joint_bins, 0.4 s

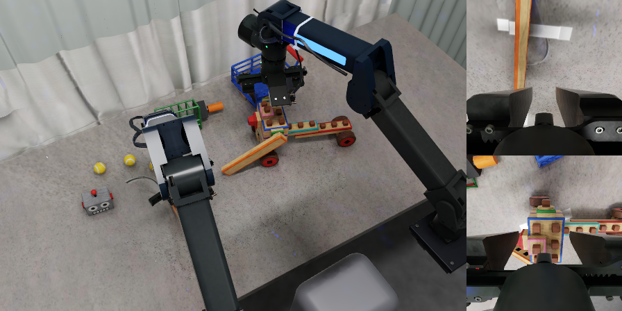R joints 14 151 146 -83 1 -144, 492 -136 171, 1 0 -100, -36 -93 0, 78. L joints -10 139 99 -62 10 165, 374 157 69, -29 -13 -95, 11 -99 10, 29. Camera -169 354 1037, 51 -29 -81, -51 -86 -1

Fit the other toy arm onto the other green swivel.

128 129 134 123 128 128 238 130 121 113 137 111 143 91
